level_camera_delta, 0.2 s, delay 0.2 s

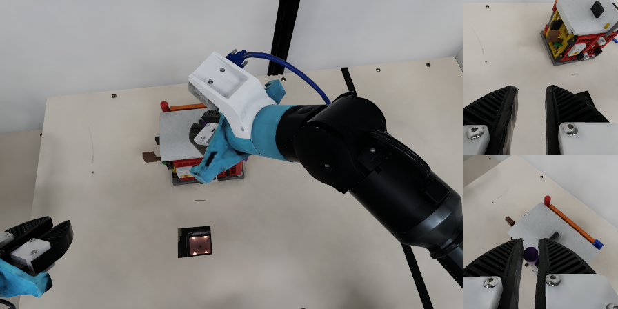R -39 418 239, -55 70 45, 62 -1 79, 14. L -267 487 101, 35 62 70, 94 -26 -24, 24. Camera 686, 0 91 42, 100 0 0

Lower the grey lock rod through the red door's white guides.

R500508499499499500486 L500500500500500500499
